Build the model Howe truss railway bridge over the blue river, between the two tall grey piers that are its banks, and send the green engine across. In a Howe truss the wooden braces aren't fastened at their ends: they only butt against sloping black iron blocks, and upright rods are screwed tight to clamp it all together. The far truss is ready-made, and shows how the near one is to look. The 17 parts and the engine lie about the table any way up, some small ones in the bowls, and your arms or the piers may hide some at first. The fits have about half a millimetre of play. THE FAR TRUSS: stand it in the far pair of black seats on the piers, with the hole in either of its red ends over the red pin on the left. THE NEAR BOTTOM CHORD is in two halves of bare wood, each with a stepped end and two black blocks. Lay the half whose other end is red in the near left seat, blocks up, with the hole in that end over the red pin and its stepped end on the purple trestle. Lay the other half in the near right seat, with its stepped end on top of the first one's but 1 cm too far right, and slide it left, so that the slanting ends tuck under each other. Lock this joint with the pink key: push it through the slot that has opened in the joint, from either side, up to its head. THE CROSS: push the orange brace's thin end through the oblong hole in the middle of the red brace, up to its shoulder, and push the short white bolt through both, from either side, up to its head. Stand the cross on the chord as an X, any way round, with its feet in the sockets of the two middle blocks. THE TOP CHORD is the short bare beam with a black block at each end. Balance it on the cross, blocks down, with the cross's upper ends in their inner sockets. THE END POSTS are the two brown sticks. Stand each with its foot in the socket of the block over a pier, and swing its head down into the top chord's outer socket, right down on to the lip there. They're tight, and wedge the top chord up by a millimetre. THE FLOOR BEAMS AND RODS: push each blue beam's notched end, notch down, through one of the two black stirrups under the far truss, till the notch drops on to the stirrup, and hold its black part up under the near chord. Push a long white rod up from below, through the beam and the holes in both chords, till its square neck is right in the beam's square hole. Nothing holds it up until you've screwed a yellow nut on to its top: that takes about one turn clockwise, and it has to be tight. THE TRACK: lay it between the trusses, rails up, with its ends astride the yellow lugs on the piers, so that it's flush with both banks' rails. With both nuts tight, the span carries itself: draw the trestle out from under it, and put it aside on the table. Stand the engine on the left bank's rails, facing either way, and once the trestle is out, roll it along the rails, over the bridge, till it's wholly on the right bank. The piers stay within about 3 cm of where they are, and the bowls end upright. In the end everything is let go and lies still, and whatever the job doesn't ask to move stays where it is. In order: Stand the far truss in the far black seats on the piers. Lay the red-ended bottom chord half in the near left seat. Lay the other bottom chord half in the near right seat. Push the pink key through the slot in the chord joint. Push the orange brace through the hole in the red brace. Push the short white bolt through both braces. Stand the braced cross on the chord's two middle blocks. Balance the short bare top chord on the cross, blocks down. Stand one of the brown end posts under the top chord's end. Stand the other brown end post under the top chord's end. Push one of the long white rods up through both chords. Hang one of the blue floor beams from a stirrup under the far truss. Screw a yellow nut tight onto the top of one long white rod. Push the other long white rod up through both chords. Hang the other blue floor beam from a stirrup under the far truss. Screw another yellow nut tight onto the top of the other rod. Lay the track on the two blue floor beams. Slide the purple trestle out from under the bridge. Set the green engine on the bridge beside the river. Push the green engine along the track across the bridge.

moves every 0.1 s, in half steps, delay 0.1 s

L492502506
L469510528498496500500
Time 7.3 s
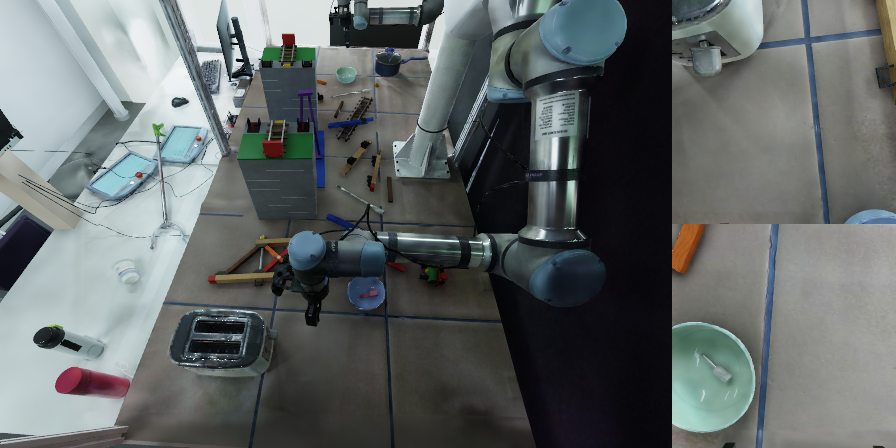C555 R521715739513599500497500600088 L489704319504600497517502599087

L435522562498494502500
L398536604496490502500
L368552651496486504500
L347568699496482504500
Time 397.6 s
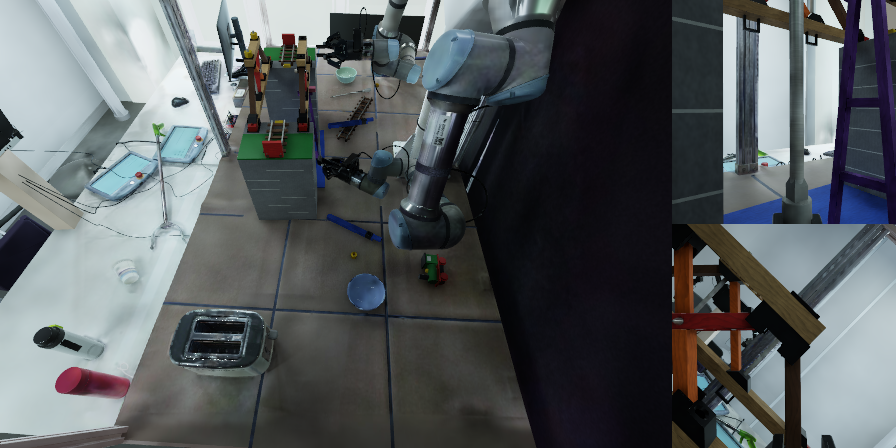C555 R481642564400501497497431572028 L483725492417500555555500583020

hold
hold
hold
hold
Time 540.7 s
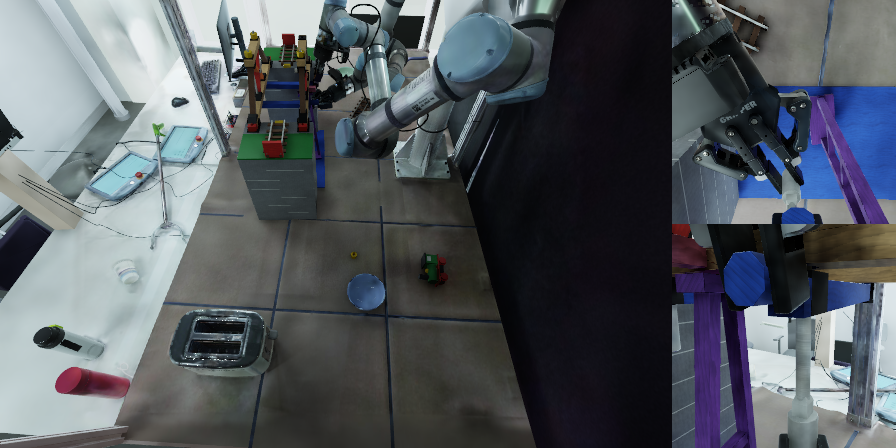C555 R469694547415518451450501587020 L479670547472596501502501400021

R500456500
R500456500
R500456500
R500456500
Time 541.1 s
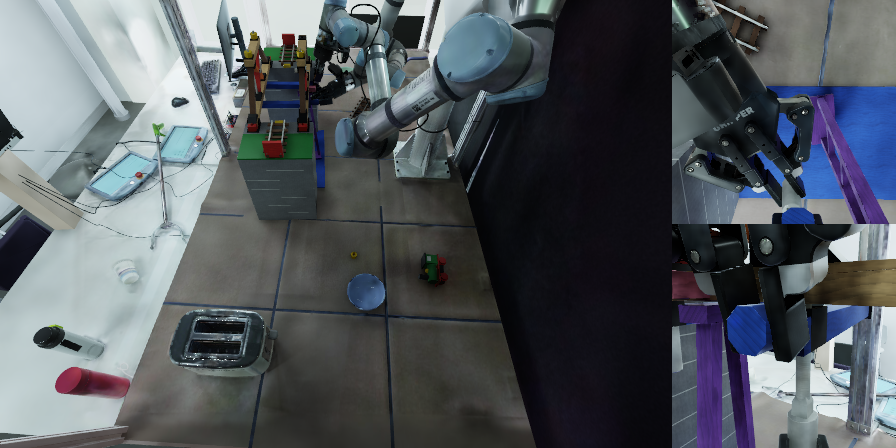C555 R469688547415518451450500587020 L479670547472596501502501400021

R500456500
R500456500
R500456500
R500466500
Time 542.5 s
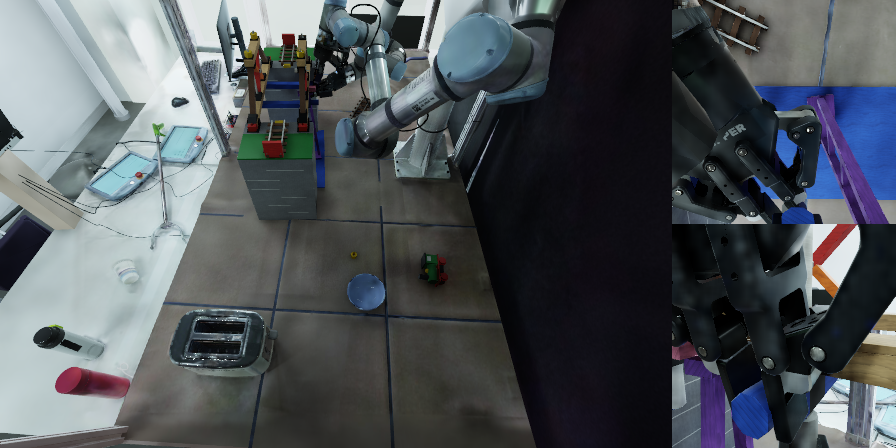C555 R469681547415518451450500587020 L479670547472596501502501400021

L500500500500500498511
L500498500500500500511
L500498500500500500505
hold
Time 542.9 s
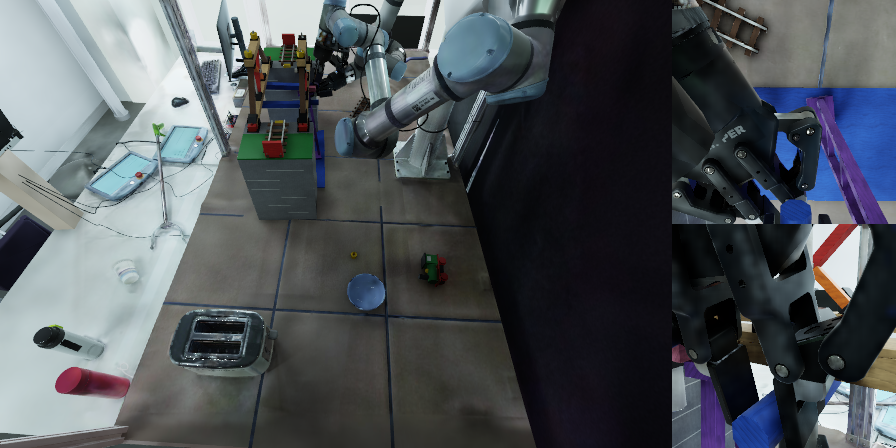C555 R469680547415518451450501587020 L479670547472596500502501400032

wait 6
L504488500
L508476500
L508476500
L510468499
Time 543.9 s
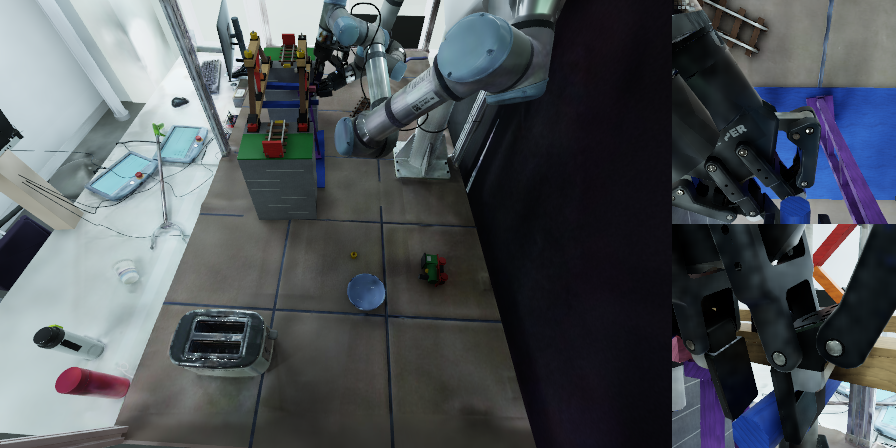C555 R469680547415518451450501587020 L479668547472596500502501400031

L510464499
L510466499
L512464499
L512462499
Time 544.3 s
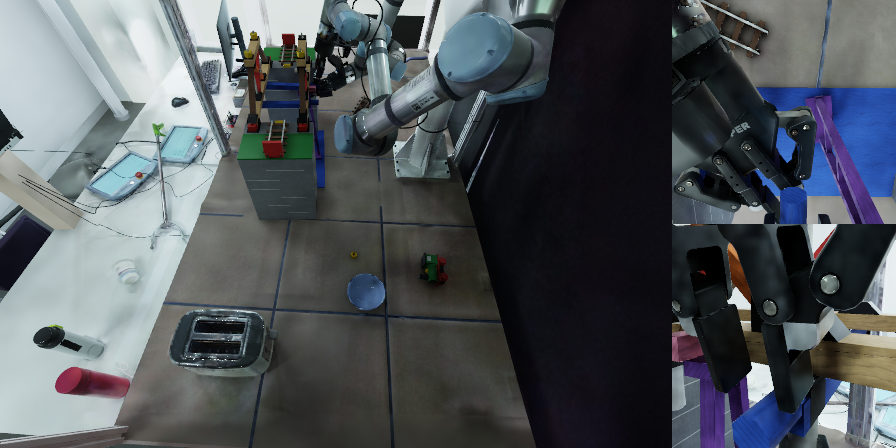C555 R469680547415518451450501587020 L480664547472596500502501400031

L514458501
L514456501
L512460501
L512460499
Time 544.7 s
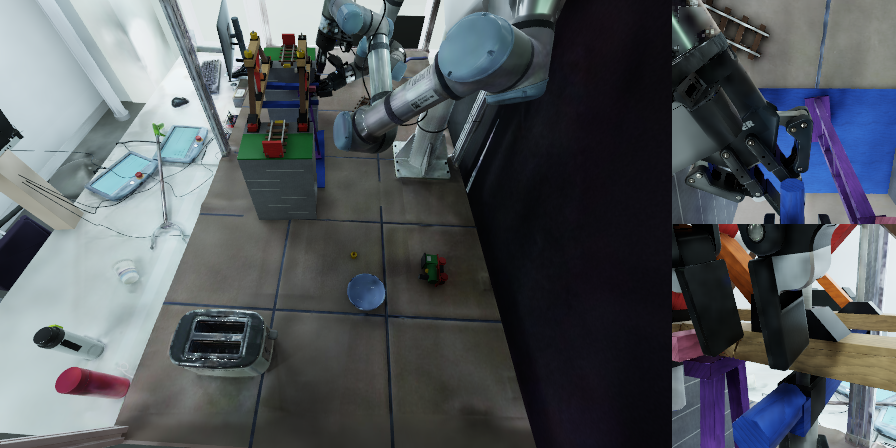C555 R469680547415518451450501587019 L482660547472596500502501400031

L512460499
L514458499
L512462499
L510472499
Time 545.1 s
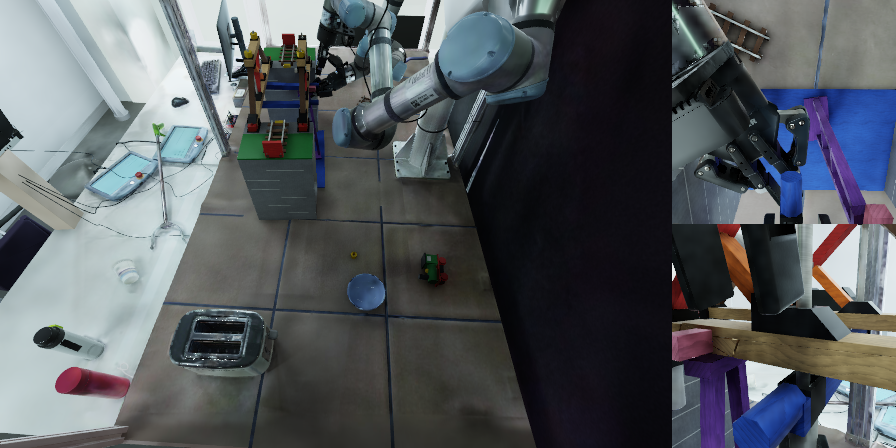C555 R469680547415518451450500587019 L483655547472596500502501400031

L506482500
L504490500
L502496500
hold
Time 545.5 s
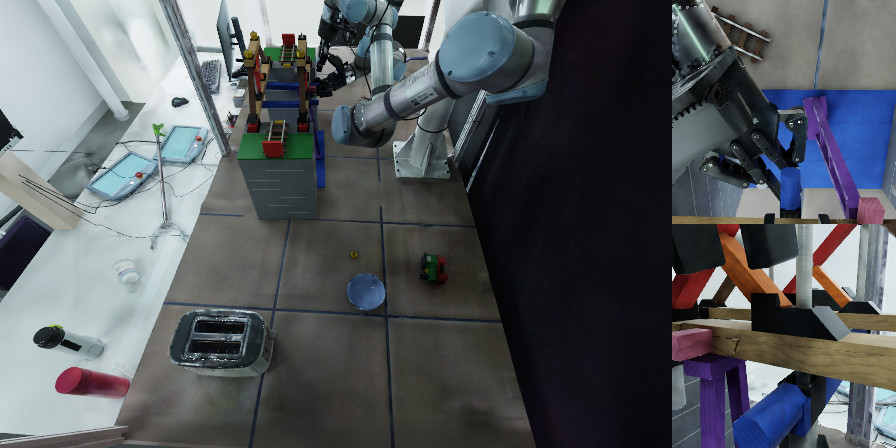C555 R469680547415518451450500587019 L484652547472596500502501400031

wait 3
R500494500
R500488500
R500482500
R500478500
R500480500
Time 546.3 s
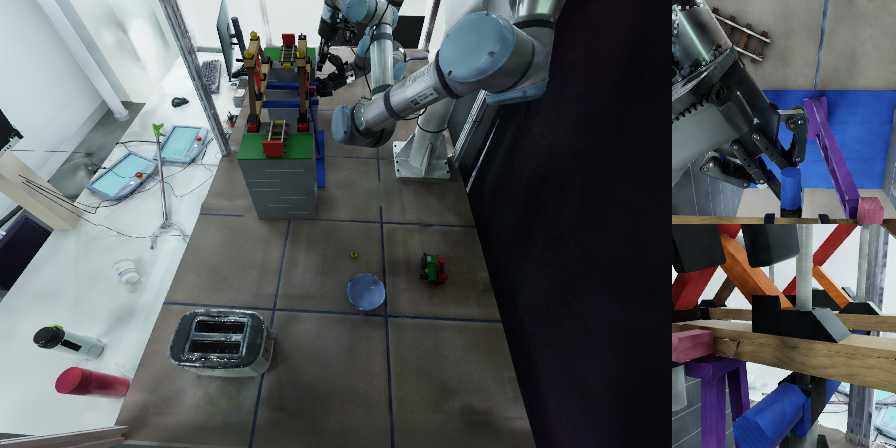C555 R470680547415518451450500587020 L484651547472596501502501400031

R498484500
R498490500
R498492500
R498494500
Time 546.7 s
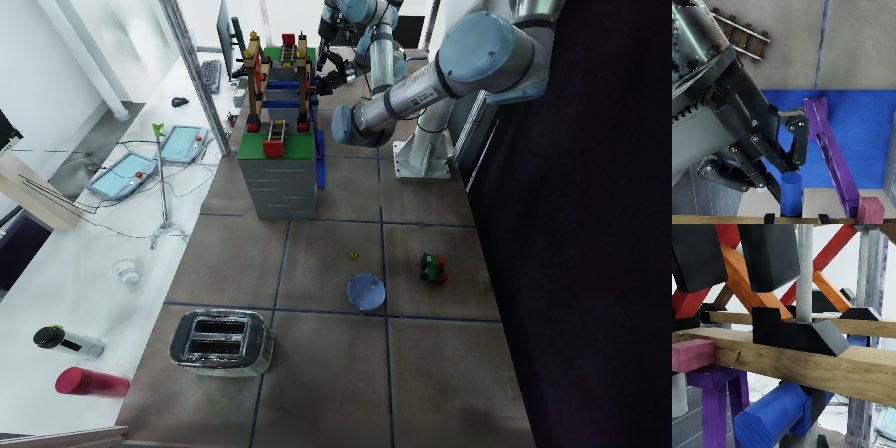C555 R470678547415518451450500587020 L484652547472596501502501400031

R498494500
R498496500
hold
hold
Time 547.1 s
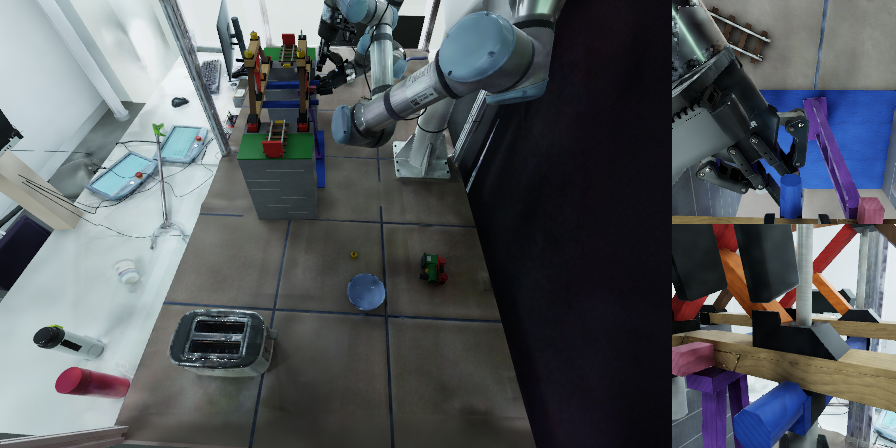C555 R470678547415518451450500587020 L484652547472596500502501400031

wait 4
L505508490500502500500
L520532457496512496500
L541562410492528492500
L566590356487544489500
L592608311485556487500
L610610280483564485500
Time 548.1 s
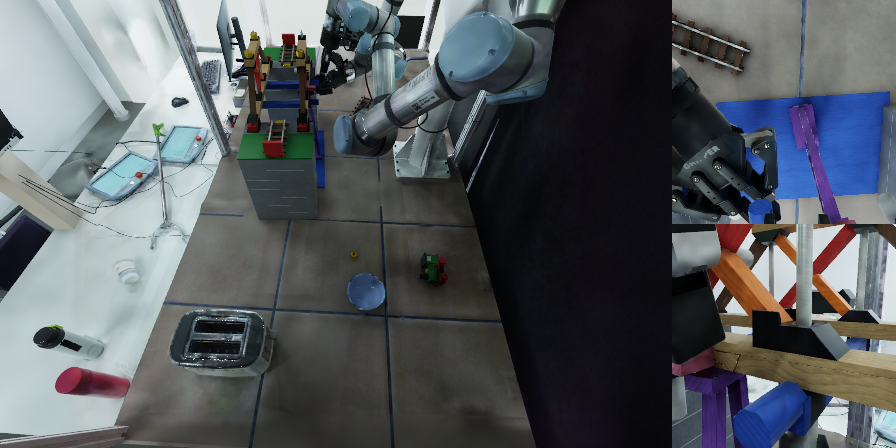C555 R469678547415518451450501587020 L489660535475597500490497401031

L590582323487552489500
L594570323487550487500
L589552339489546489500
L577540366491538490500
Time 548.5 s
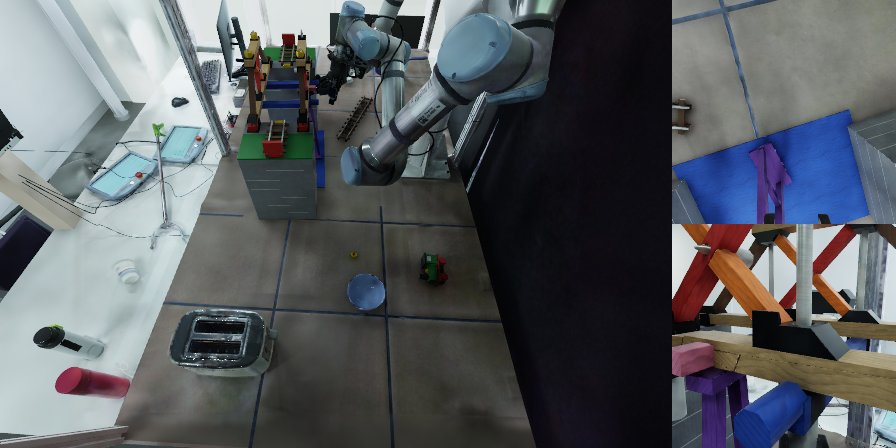C555 R469678547415518451450501587020 L500671512480598499468493406031

L557526405494528492500
L537514442498518496500
L520506469500510498500
L511502485
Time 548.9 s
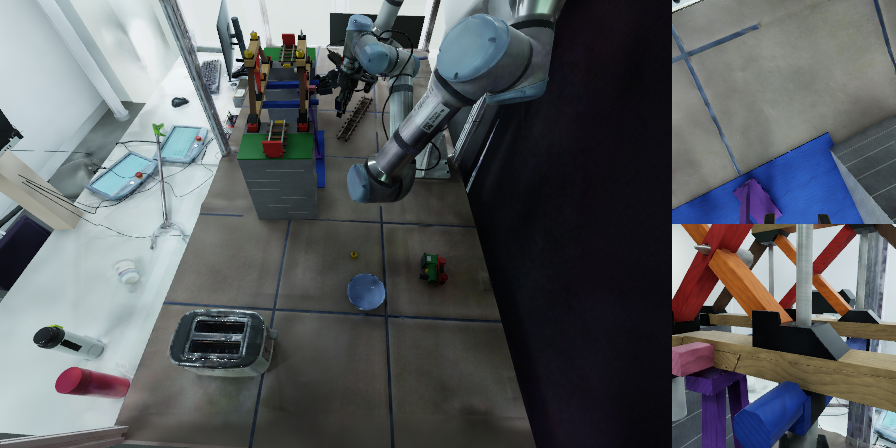C555 R469678547415518451450501587020 L507674501483599498457491410031

L506500494
hold
hold
hold
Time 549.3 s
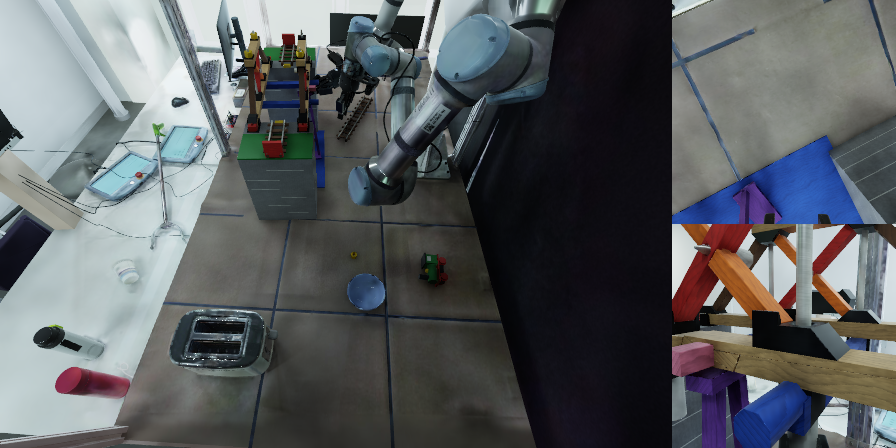C555 R469678547415518451450501587020 L507674500483599499456492410031

hold
L498506498
L491526482498504498500
L480556461496510496500
L470590430494518494500
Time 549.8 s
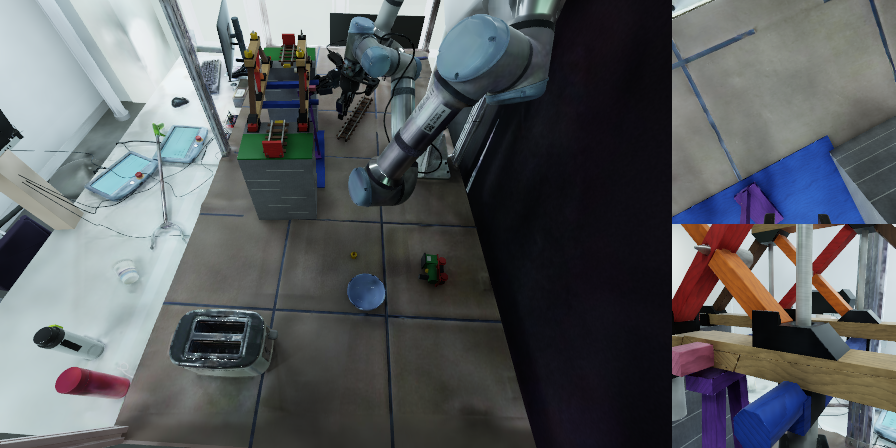C555 R469678547415518451450501587020 L508675499483599499455492411031

L458624394494526492500
L454652354494534492500
L454672314493540490500
L465638346494534492500
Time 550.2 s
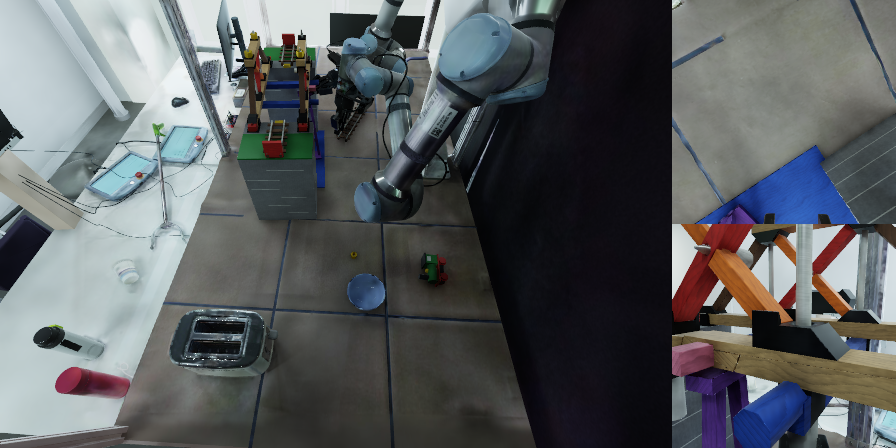C555 R469678547415518451450501587020 L503691486487599499445491417031

L472642315493536490500
L484644285493540490500
L490614322496532492500
L502618286495536490500
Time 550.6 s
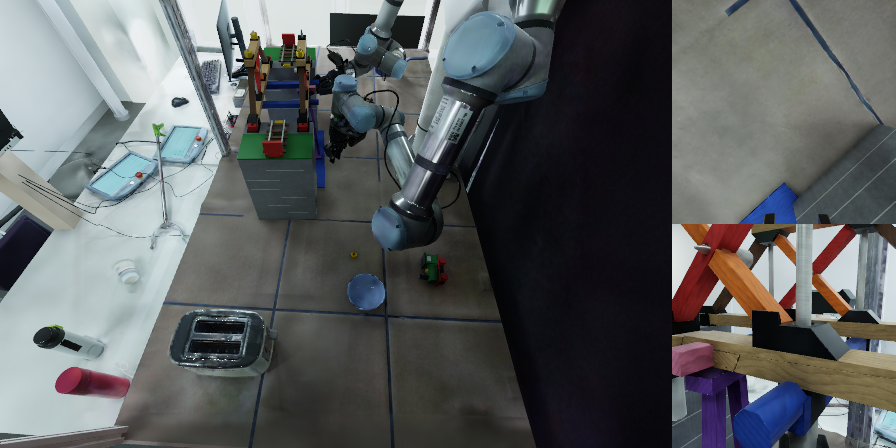C555 R469678547415518451450501587020 L500706467490599498433492426031

L519614259497540490500
L517588301498532492500
L534584274498534492500
L549574261499536490500
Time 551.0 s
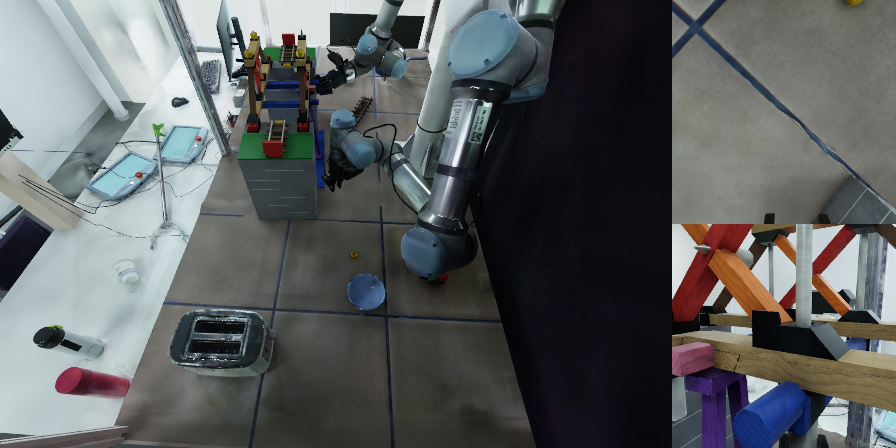C555 R469678547415518451450501587019 L502721438494600498421494439031

L543556307500528492500
L557548297500530492500
L567538300500530492500
L573530302500528494500
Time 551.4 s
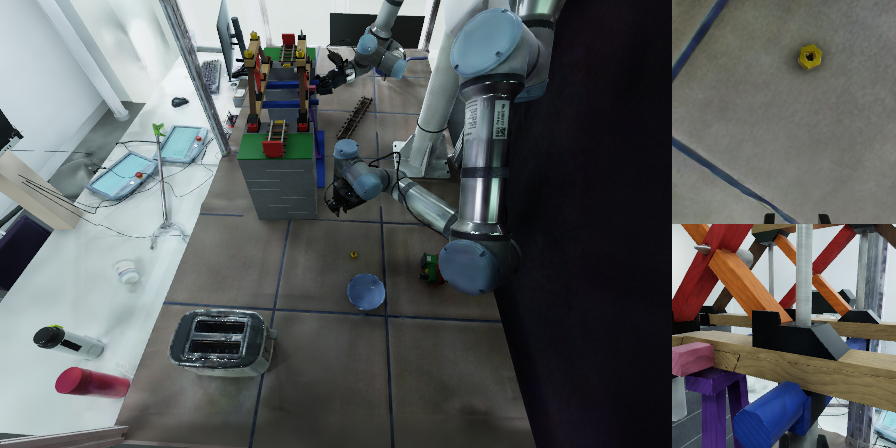C555 R469678547415518451450501587019 L508728414497600499414497450031

L570522322502526494500
L558514361502520496500
L539508408500512496500
L523504445500506498500
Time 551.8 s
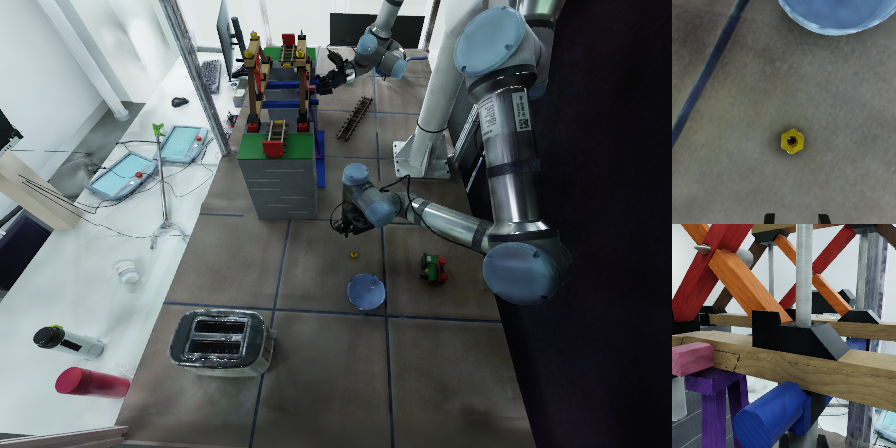C555 R469678547415518451450501587019 L515730396499600500409499458031

L510502469
L505502484
L501502490
L500502492
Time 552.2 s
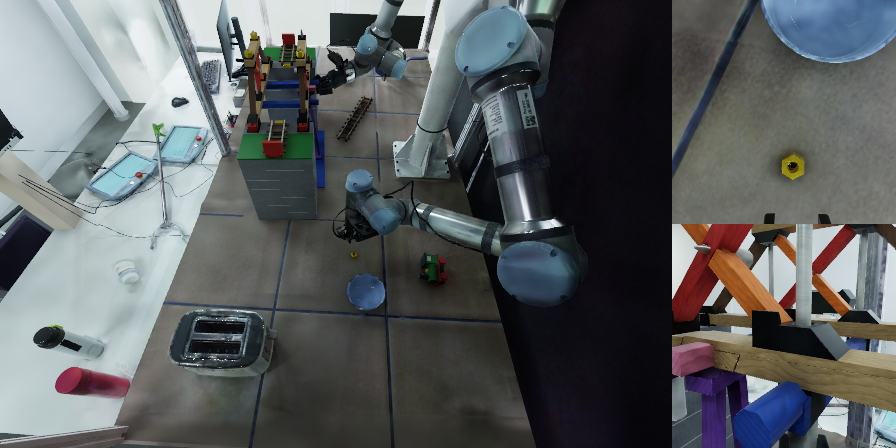C555 R469678547415518451450501587019 L518730391500600500408500460031

L498502494
L498502496
hold
hold
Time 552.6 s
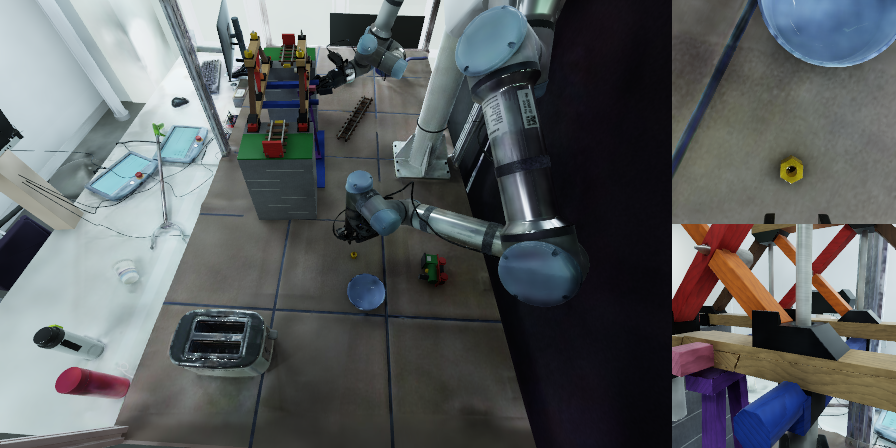C555 R469678547415518451450501587019 L518730390500600500408500460031

hold
hold
hold
L502510500500502500514
L502522496500502500514
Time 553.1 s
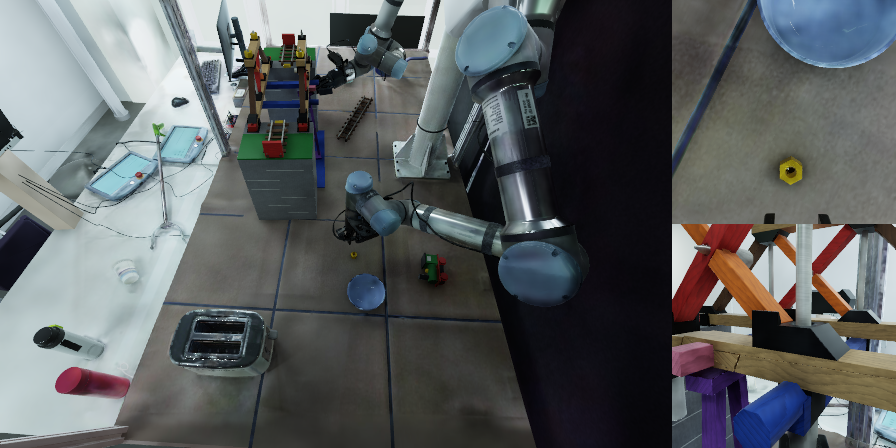C555 R469678547415518451450501587019 L518731390500600500408500460031

L504534492500502500514
L506536492500502500514
L506540492
L505542490
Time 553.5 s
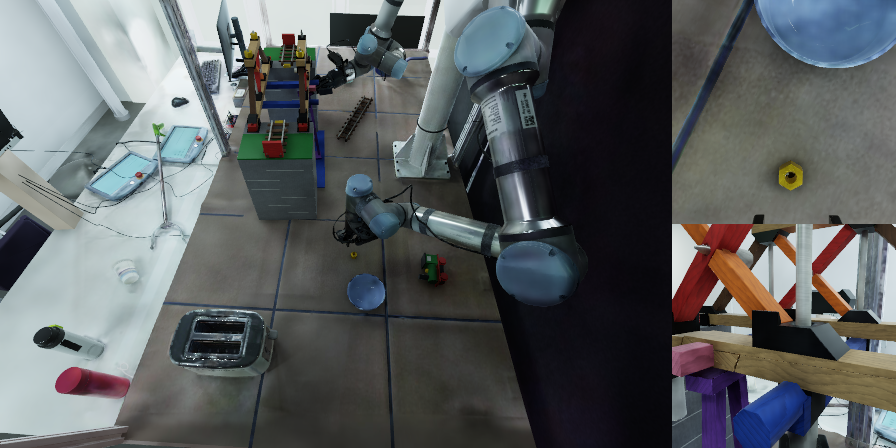C555 R469678547415518451450501587019 L518734389500600500408500461045

L505544490
L507546490
L507548490
L506540492
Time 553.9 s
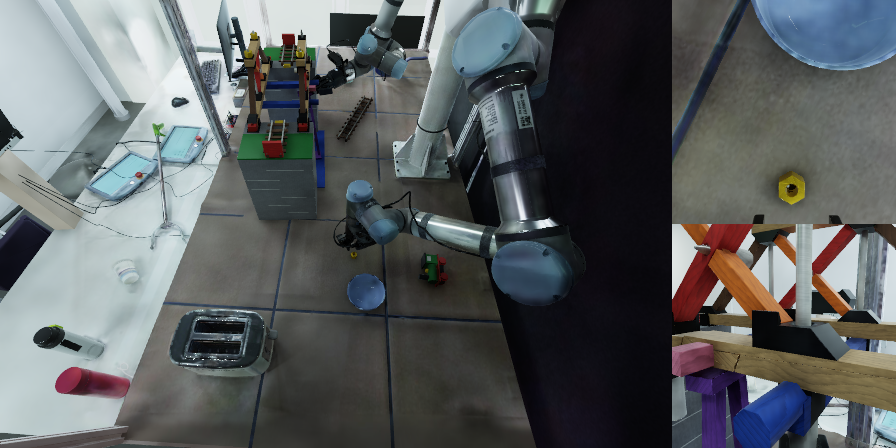C555 R469678547415518451450501587019 L518740388500600500408500461045

L506540492
L504542494
L504544496
L502540496
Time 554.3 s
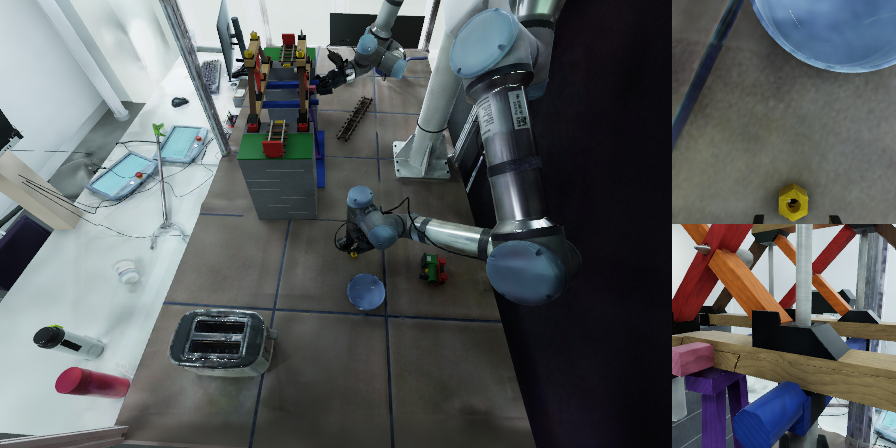C555 R469678547415518451450501587019 L519744387500600500408500461045

L502542498
L502542498
L502534500
L502532500
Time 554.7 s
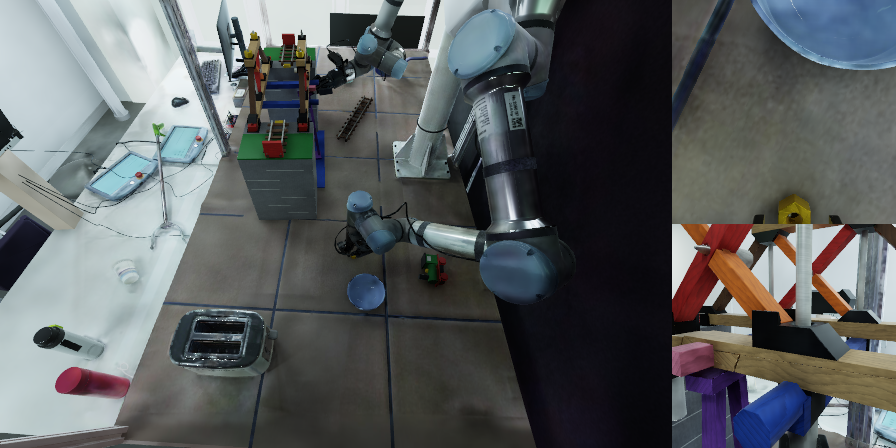C555 R469678547415518451450501587019 L519749387500600500408500461045

L502528500
L502520500
L502514500
L502508500
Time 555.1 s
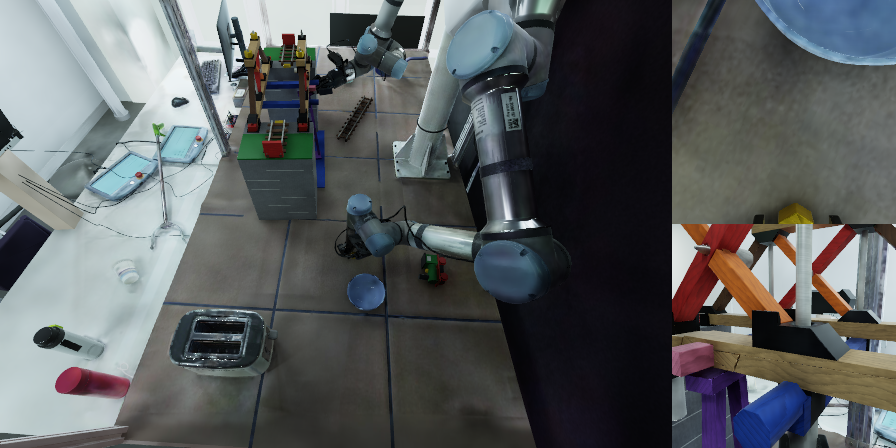C555 R469678547415518451450501587019 L519752387500600500408500461045

L500504500
L500502500
hold
L500500500500502500460
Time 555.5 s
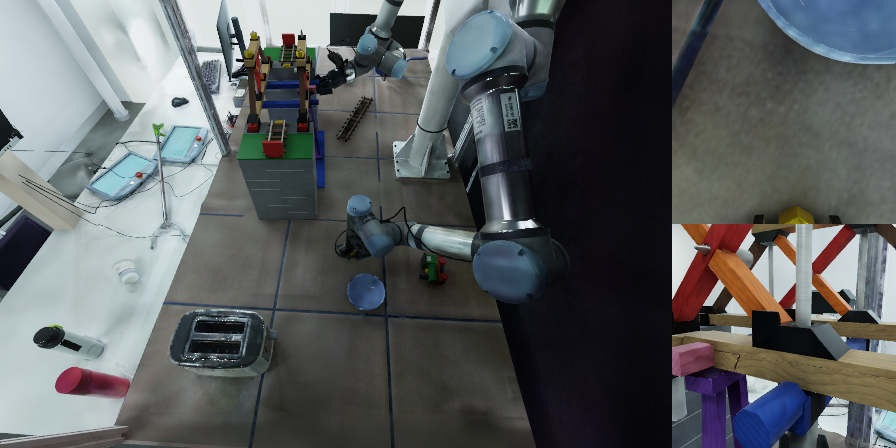C555 R469678547415518451450501587019 L519753387500600500408500461045

L500500500500502500460
L500500500500502500460
hold
L500500500500500500470
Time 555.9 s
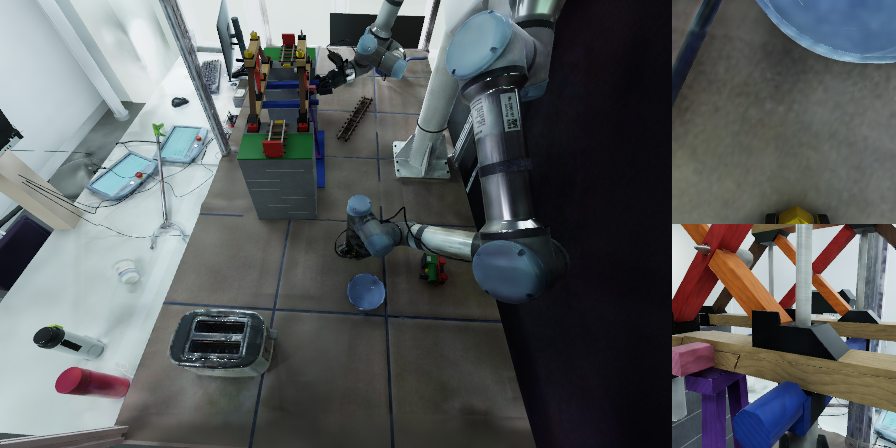C555 R469678547415518451450501587019 L519753387500600500408500462027

L500500500500500500476
L500500500500500500476
L500500500500500500476
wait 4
L500488500
L500476500
L500464500
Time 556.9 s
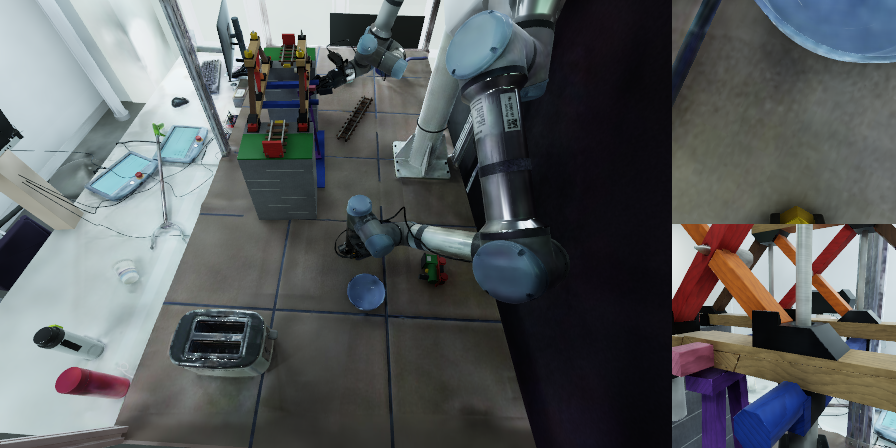C555 R469678547415518451450501587020 L519753387500600500408500462024

L500456500
L500452500
L500450500
L500460500
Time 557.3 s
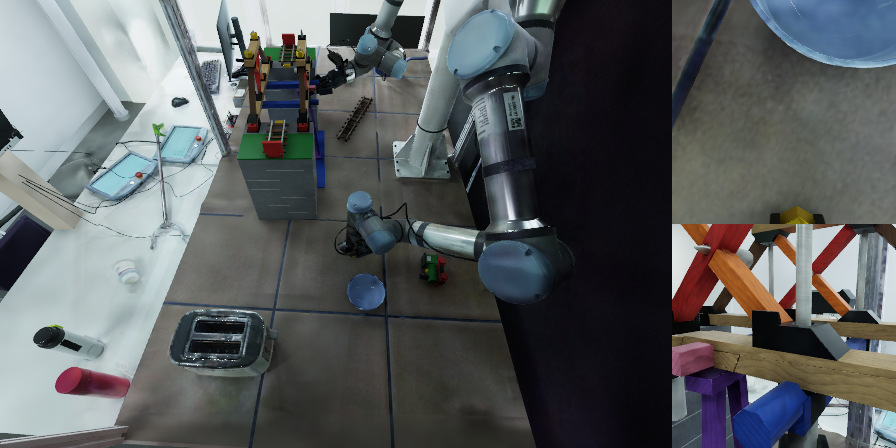C555 R469678547415518451450501587020 L519748387500600500408500462024

L502460498
L502458498
L502454498
L500452498
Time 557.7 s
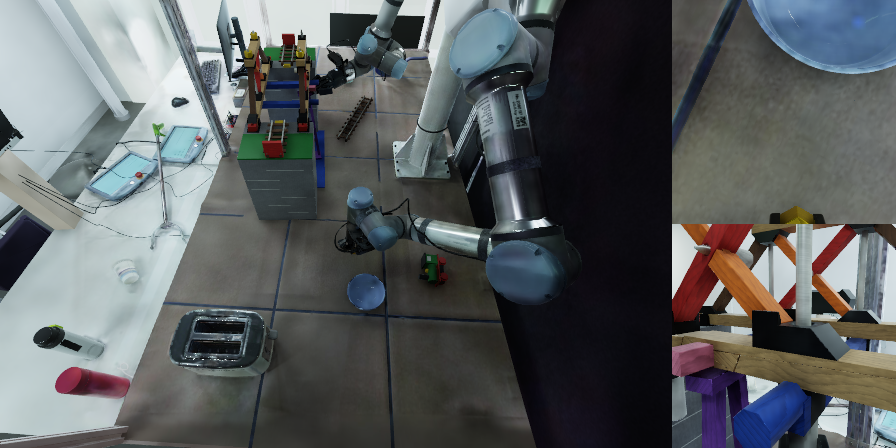C555 R469678547415518451450501587020 L519743387500600500408500462024

L500450500
L500454500
L500454500
L500452498
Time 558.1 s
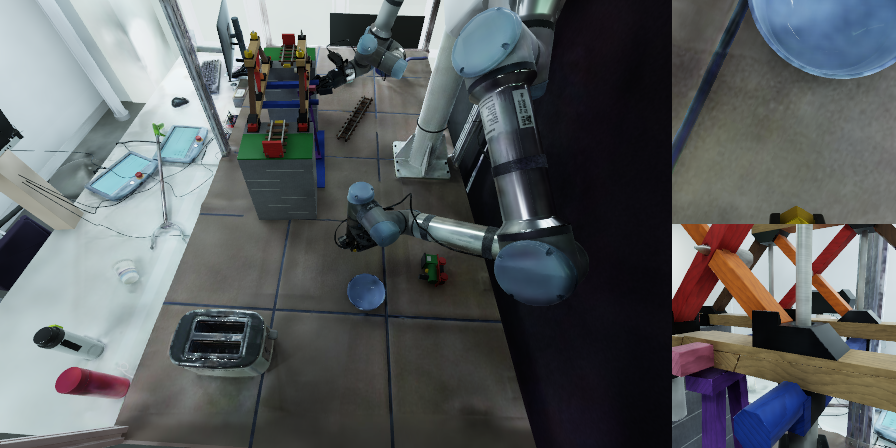C555 R469678547415518451450501587020 L519738387500600500408500462024

L500450498
L500456498
L502468500
L502478500
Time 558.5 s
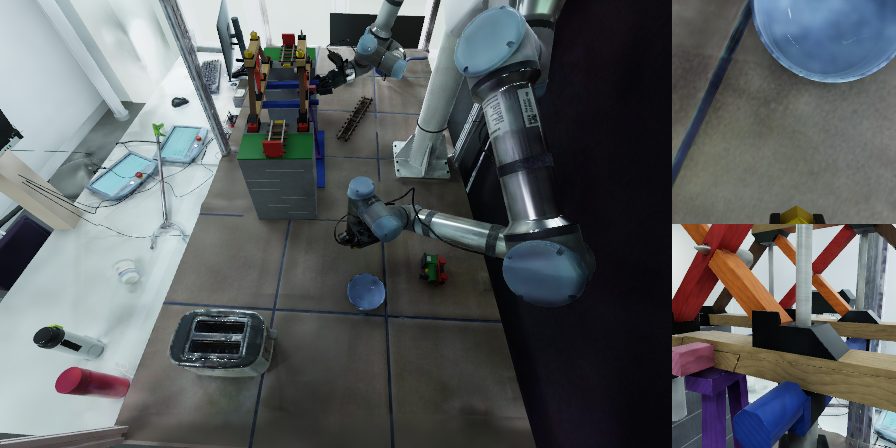C555 R469678547415518451450501587020 L519732387500600500408500462024

L502488500
L500492500
L500496498
hold
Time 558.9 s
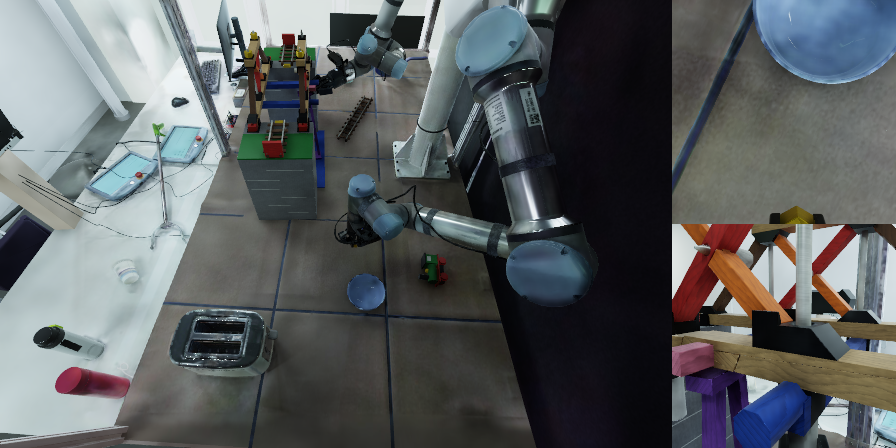C555 R469678547415518451450501587020 L519731387500600500408500462024

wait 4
L496498508
L487492527502498502490
L473480556
L455464595504494506490
L441446629504492508490
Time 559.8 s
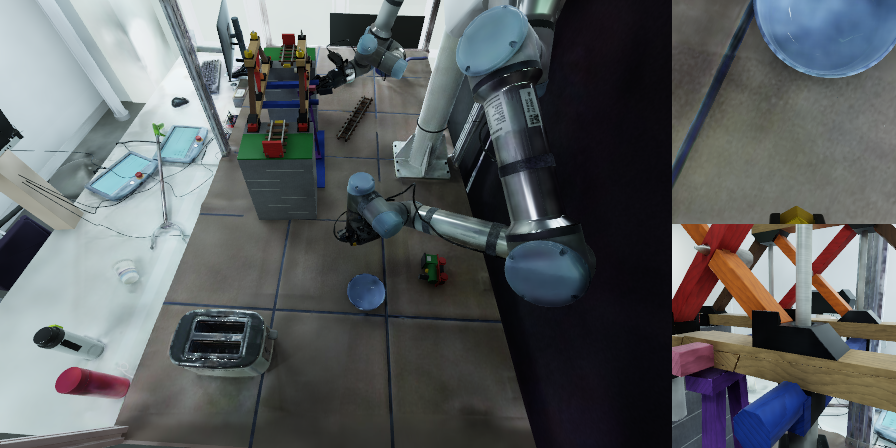C555 R469677547415518451450501587020 L517729390499600500408499461024

L429424664505488510490
L422400693507486512490
L424374715507484514490
L443394669507488510490
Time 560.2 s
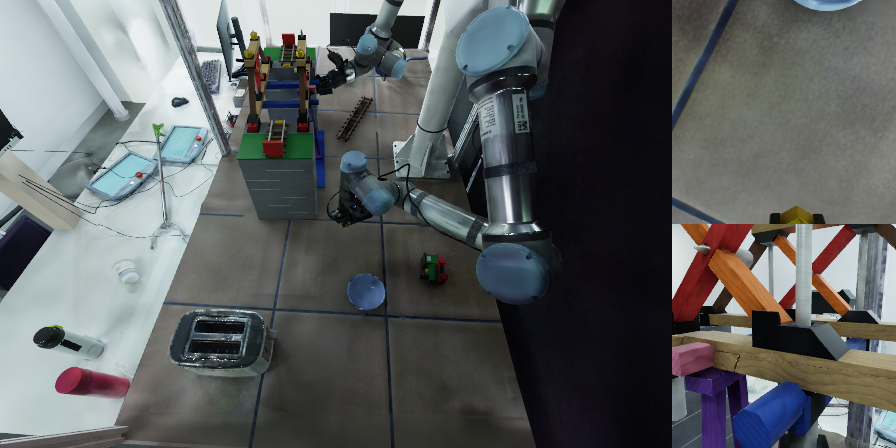C555 R469677547415518451450501587020 L510721407496600502410497457024

L450374677507488512490
L460352682507486512490
L467320698509484514490
L479352657509486512490
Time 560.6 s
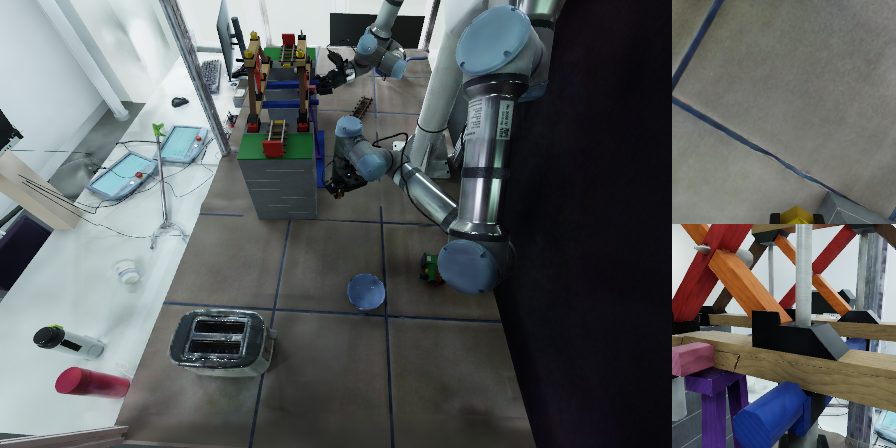C555 R469677547415518451450501587020 L503704433490599505413494451024

L490332655509484512490
L504316646511484513490
L518292645511482515490
L520332611511484511490
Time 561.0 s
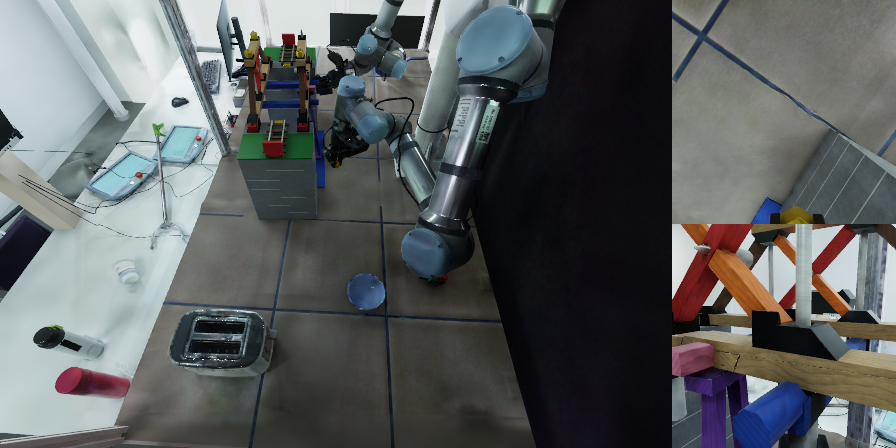C555 R469677547415518451450501587020 L501686450486599507416492446024

L532322600511484513490
L545320584511484513490
L556310573513482513490
L565306560515482513490
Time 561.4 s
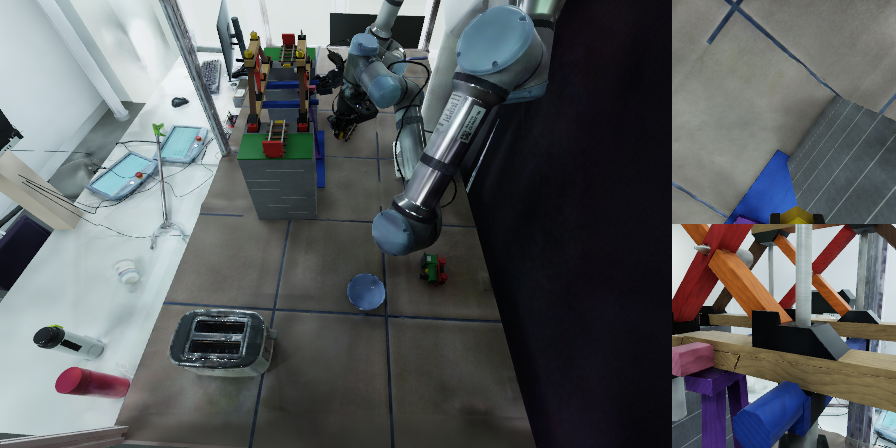C555 R469677547415518451450501587020 L506661464479597511421490439024

L570316542515482513490
L571334524515482513490
L569356510513484511490
L562378499513484509490
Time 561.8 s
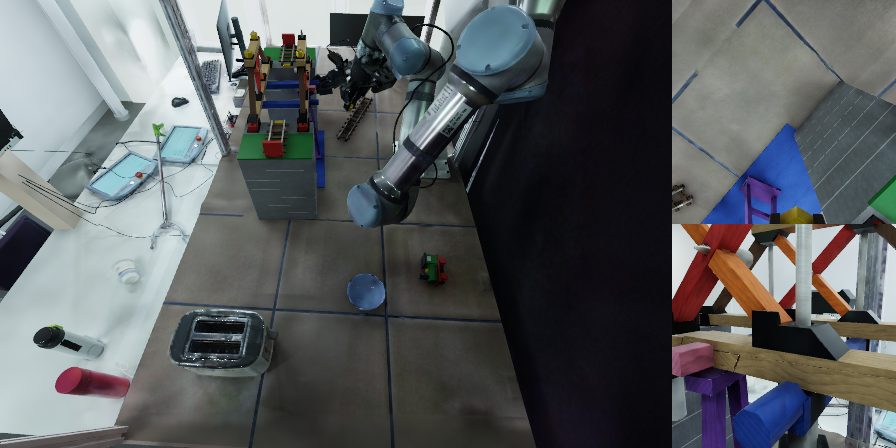C555 R469677547415518451450501587020 L514639469473595515426489433024

L554402493510488507490
L543426490508490508490
L532448490506492506490
L520468493504496504490
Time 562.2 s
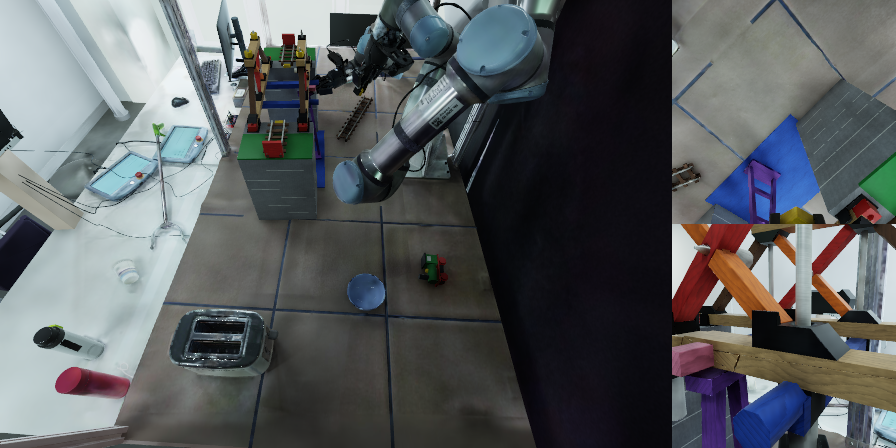C555 R469677547415518451450501587020 L520628468469594517430490429024

L512482497
L506490500
L502494502
hold
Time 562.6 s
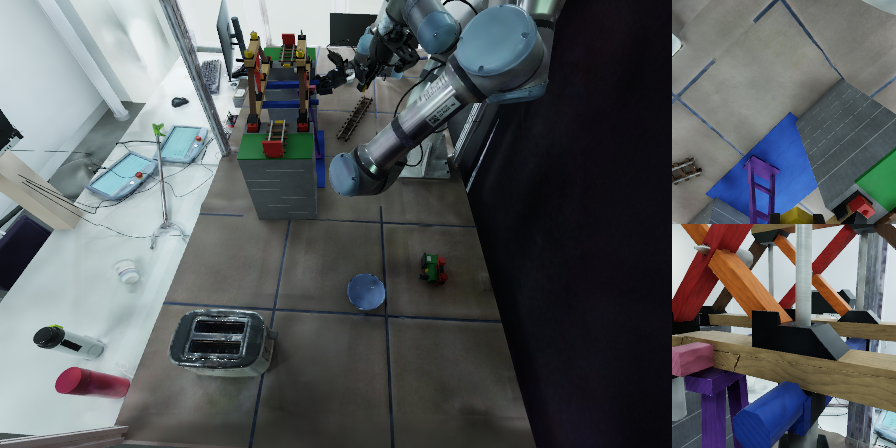C555 R469677547415518451450501587020 L522626468468593518431490428024

hold
L496498506
L489498517498502500490
L478498537496504498490
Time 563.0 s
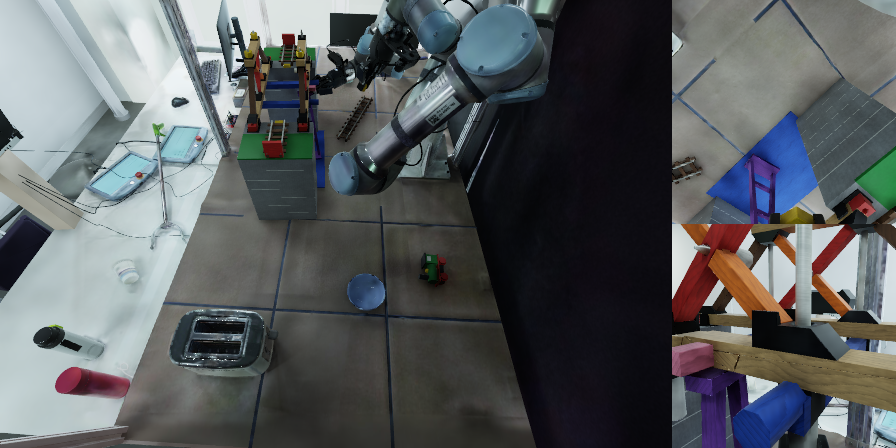C555 R469677547415518451450501587020 L522625468468593518431490428024

L463498560494506496490
L447494585490508495490
L432492610488512493490
L419488631485514491490
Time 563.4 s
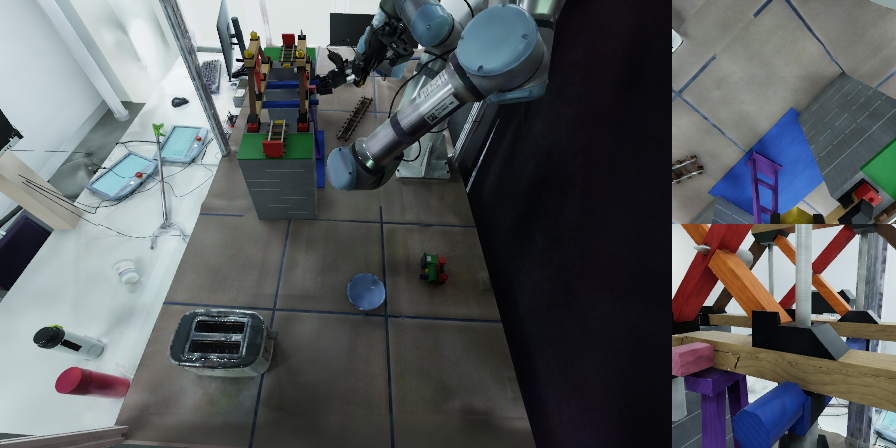C555 R469677547415518451450501587020 L517625476470594516429489431024

L408484647483516489490
L399480660483518487490
L391476670483520487490
L388472676483522485490
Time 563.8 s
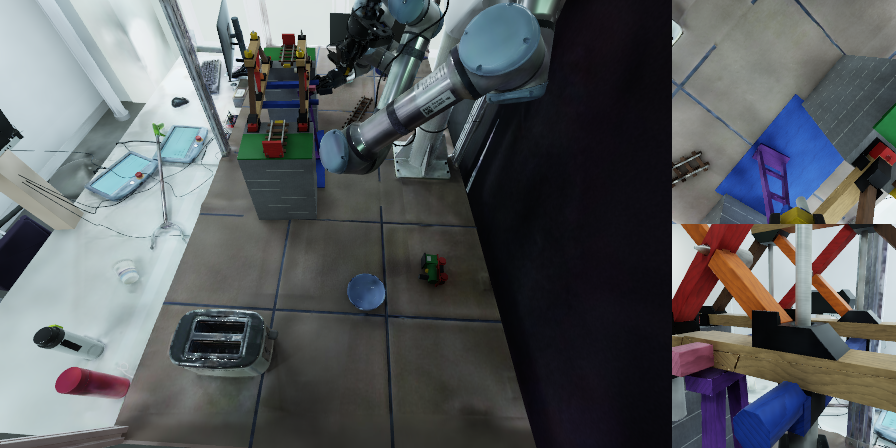C555 R469677547415518451450501587020 L507623491475596512424488436024

L386468679483522483490
L386464677485524483490
L387460670485522483490
L391458662487522483490
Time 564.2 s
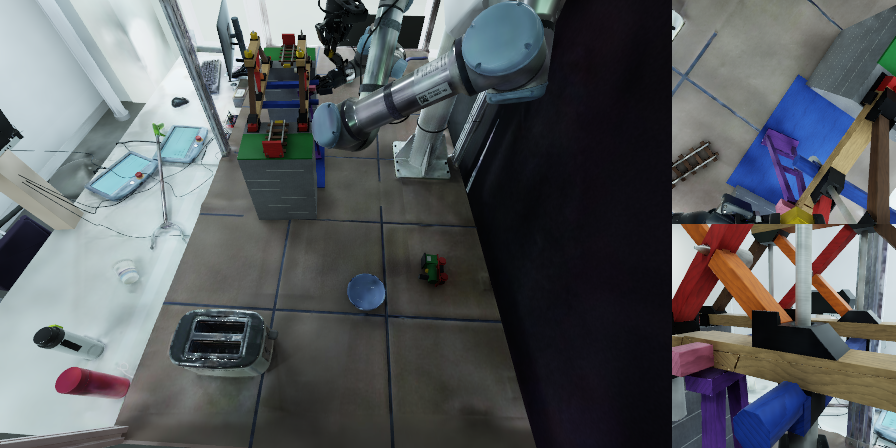C555 R469677547415518451450501587020 L492619515483598507417489445024

L396456652489522483490
L404454640491522482490
L413456627491520482490
L422456612493518482490
